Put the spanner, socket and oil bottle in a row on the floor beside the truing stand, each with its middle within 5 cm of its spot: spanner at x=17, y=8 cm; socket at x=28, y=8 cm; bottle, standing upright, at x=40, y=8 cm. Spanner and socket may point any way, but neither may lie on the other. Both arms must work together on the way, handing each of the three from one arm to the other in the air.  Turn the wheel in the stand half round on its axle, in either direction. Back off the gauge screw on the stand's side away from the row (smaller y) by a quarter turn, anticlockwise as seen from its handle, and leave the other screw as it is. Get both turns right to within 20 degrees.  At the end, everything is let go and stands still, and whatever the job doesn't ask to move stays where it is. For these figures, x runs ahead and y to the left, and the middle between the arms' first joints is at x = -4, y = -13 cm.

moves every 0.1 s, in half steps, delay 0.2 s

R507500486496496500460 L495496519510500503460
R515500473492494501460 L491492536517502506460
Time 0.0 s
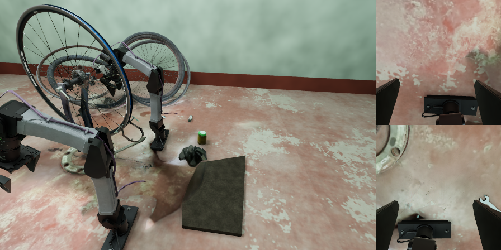C532 R390626545453588509515498599087 L364626368454588506516502599087

R527500444482486503467 L480482575536504509460
R538496416473478509488 L473472610553506513480
R552490382462470513493 L467458649572510512489
R563486361454464514500 L467448670584512510500
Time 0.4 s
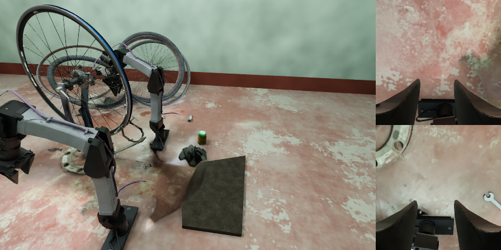C532 R392628541456590504512502599040 L362625373451586512516495599034

R574486352449460514500 L469436682591516502500
R580486350448460514500 L475430686595518496500
R582486349442458512500 L481424684596524488500
R581484347437454510500 L490420680596530481500
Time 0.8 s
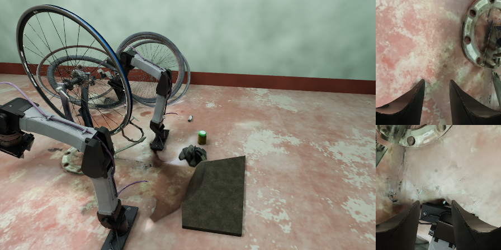C532 R405628520453585475492524597036 L351615400443565549526457587028

R563476350431448504500 L497416671591538475500
R546468350425442500500 L507416663587544470500
R532454358422440499500 L510416655581548466500
R530450365420438493500 L515418645576550463500
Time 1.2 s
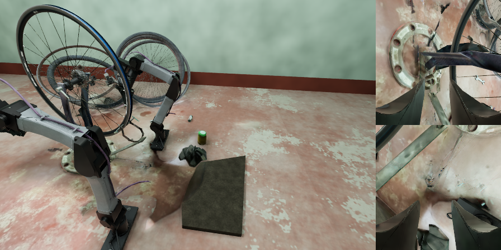C532 R416627501459573445471547584036 L344603424449537578538428559028

R530446385425442489500 L521424634566550461500
R532448401432448486500 L525434623558550457500
R537460425448460488500 L531446606548548457500
R544474444461472490500 L534454590538546459500
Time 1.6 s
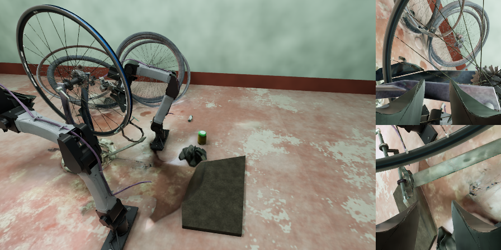C532 R418623480486547413452574547036 L341587451474497596545411509028

R547484462474482493500 L530460570523534467500
R548488474483490494500 L525458557513522478500
R537488485487494494500 L524458533507512491500
R524486490491496493500 L521460515507508501500
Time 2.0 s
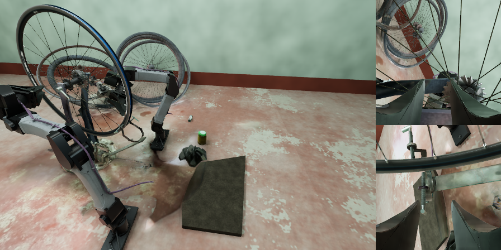C532 R422623473496535406449580532036 L342585464489485598529405489028

R514486492491496495500 L517468504506504504500
R512488493492494497500 L512474504504504505500
R513488495493494499500 L512476504504504505500
R513488495494494500500 L512476504504504505500
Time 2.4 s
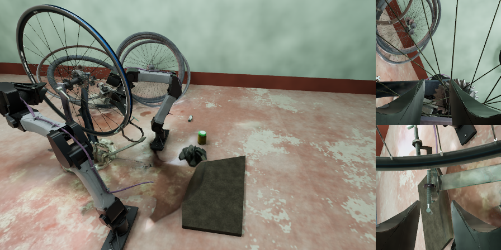C532 R424623473496534406451581531036 L343583466490484598526404487028

R511490496496496500500 L512482504504504505500
R507494497 L510488503
R504496499 L503496503
hold
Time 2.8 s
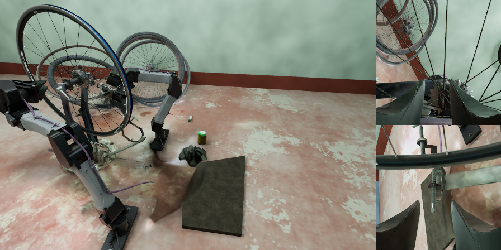C532 R425622472498532405451583528036 L344580466492482598528405485028

hold
hold
hold
hold
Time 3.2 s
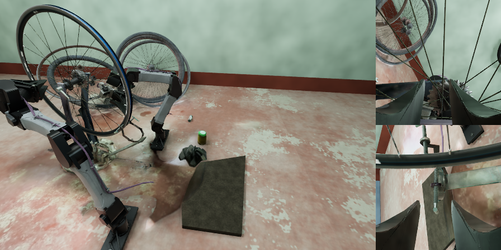C532 R426621472499531405451583528036 L344580466492482598528405485028

R511508496 L507492519499500503500
R522518489 L515484537499500507500
R538526483 L511482560499500507500
R544534480504504494500 L500484571499496509500
R536534483504508490500 L487492559500492506500
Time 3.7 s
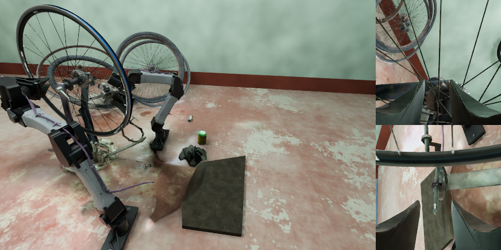C532 R428623470500529404447581525036 L347578470495483598528405485028

R523532489507512486500 L479500545500490504500
R507522495507512486500 L478500522501490502500
R493516499508512488500 L481500507501490504500
R487510499507510495500 L487500501501492502500
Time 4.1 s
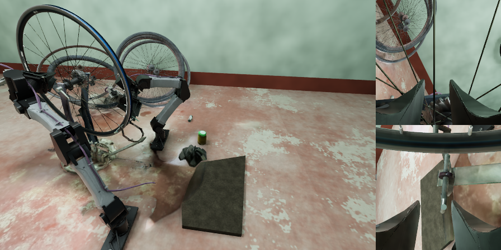C532 R437627467501528404447582523036 L347576481496483598530406485028

R487508501504508499500 L489500500501492502500
R487506501504508500500 L489500500501494502500
R490506502504506500500 L491500499501494502500
R490504502504506500500 L493500499
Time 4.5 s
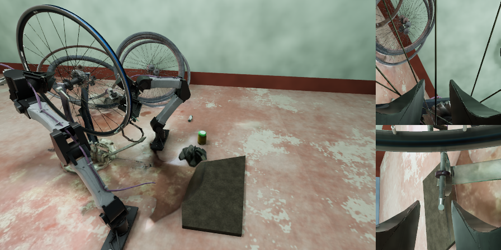C532 R436627467500529404450583525036 L347576481495483598530406485028

R494502500 L494502500
R496500501 L496502500
hold
hold
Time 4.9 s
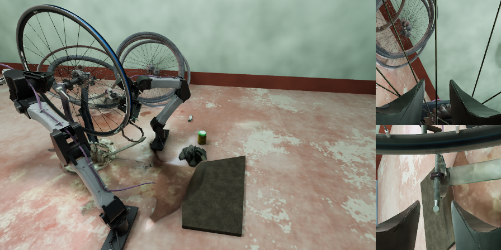C532 R435628467498531405450582528036 L346576481493482598532406485028

hold
hold
hold
hold
R497496499
R499496498
R499496498
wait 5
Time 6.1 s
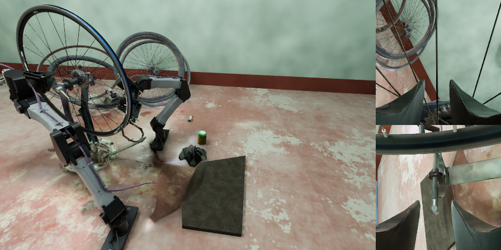C532 R435628467498531405451582528036 L346576481493482598532406485028

hold
hold
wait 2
R500500500498500501464 L502498499500500500480
R500500500498500501464 L502498499500500500480
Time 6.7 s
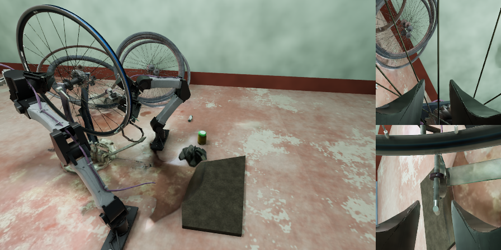C532 R435628467498531405450582528036 L346576481493482598531406485028

R501502502500500500485 L502498499500500500490
R504498500497498499495
R504498500497498499495
R504498500497498499495
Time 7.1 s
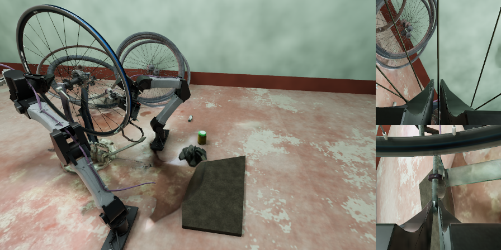C532 R435628467497531405450582529006 L346576481493482598532406485007

R503498501500498504495 L503490497501498508500
R503498501501498508495 L505482496504498516500
R503498501503496514495 L508468493510494530500
R503498501508496520495 L513452490514492542500
R503498501512496530495 L522436485517486558500
R503498501513496533495 L530422479519482570500
R503498501514496540495 L547408473523474584500
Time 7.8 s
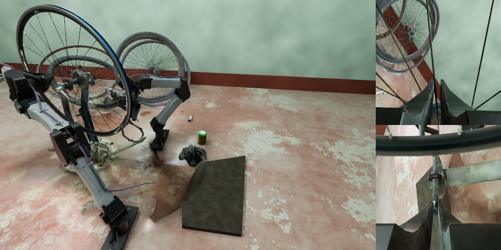C532 R435628467495534406445578531006 L346574481494478597546413483007

R503498501515494543495 L563394464524470594500
R503498501519494548495 L580386457525466602500
R503498501520494550495 L597384451522466610500
R501498502521494552495 L612390447519468613500
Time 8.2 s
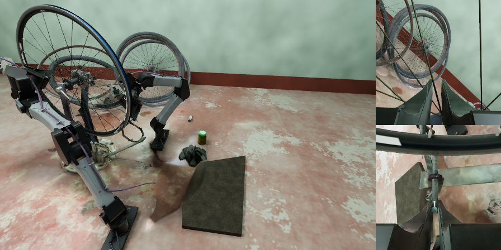C532 R435628467490539409432564535006 L347570480491470595571432485010

R501498504521494552495 L626400443515470614500
R501498504521494552495 L637416443511472614500
R501498504520496550495 L643428447508474611500
R502498506519496548495 L646444450507476609500
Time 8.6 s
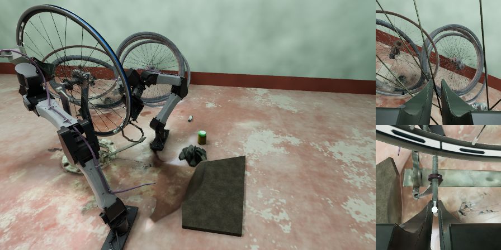C532 R435628467479546414415535539006 L356560473488459590598479504009

R502498506518496545495 L650460455504478608500
R502498506519498542495 L652482459500480608500
R502498506519498542495 L647502465497484607500
R500498506516498541495 L640524472492486604500
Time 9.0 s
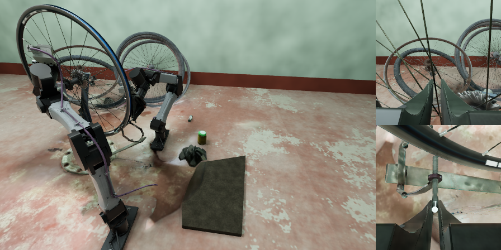C532 R434629467469549419408506539006 L371557466490453588593527525008

R500496506516498539495 L628542481489488603500
R502496506516498539495 L612558490489490603500
R502496506516498541495 L598570498488492604500
R500496506516498539495 L581580504486494605500
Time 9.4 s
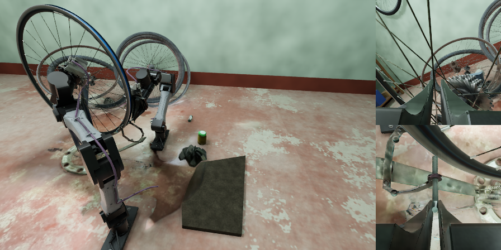C532 R434629467458549423409481537006 L387562460499456590566567534008

R500496506513496538495 L573586510483496604500
R502496506511496534495 L558588516484502599500
R502496506510498530495 L549588519481504594500
R501496504509498527495 L539582521482508580500
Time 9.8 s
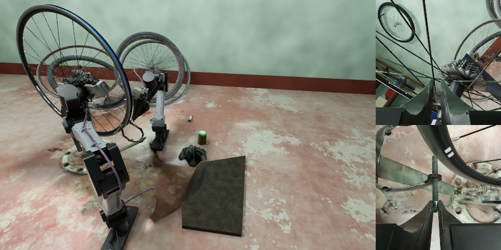C532 R434629467450546427415458532006 L394573458510465593522592532008

R501496504505498524495 L530576520484510569500
R501496504504498520495 L520562518487512553500
R501496504502498516495 L512550515490510540500
R501496504500498511495 L506532509493508526500
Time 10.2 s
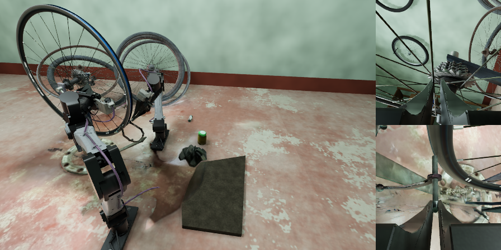C532 R434629468445543429421446528006 L399583460522478595488596525007

R501496504 L500518504495504515500
R503498503 L497512503496502506500
R503498501 L497506503
R503498501 L495506504
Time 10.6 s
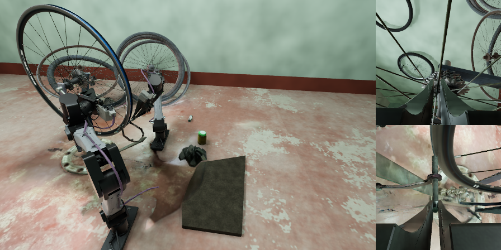C532 R434629468444543429423443527006 L400587461527483595478595523007

R503498501 L495506504
R503498501 L494504502
L494502502
L496498501
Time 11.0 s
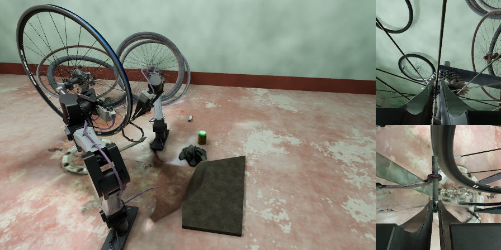C532 R434629468444542429423442527006 L400587461528484595477595522007

L496498501
hold
hold
L498496501
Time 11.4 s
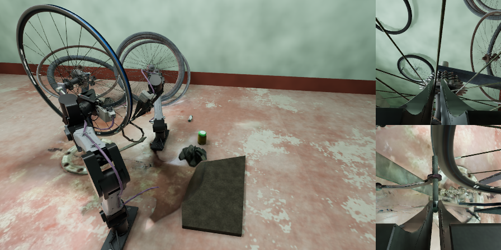C532 R434629468444542429423442527006 L400588461528485595478595522007

L500494500
L500494500
L499492498
L501492497
